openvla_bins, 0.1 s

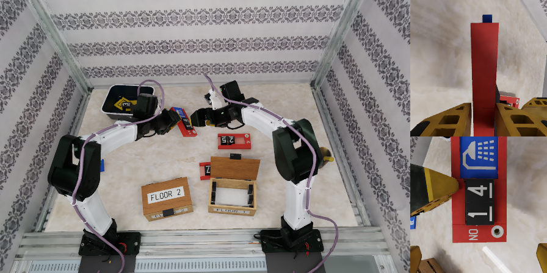R -18 -53 949, -75 21 62, 63 -3 77, 90. L -113 -61 981, 56 -10 82, 64 -58 -51, 16. Camera 893, -3 -56 -83

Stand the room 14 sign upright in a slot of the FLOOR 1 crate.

128 128 128 128 128 128 248 128 128 128 128 128 128 15
